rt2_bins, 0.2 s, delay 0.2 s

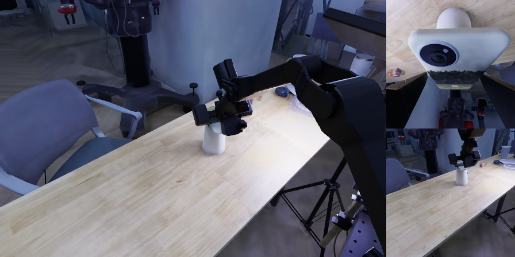R 547 -260 142, 54 -29 -79, 48 88 0, 85. Camera 165 248 595, 54 -56 -62, -72 -70 0

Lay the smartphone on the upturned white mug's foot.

0 125 131 135 128 128 128 1
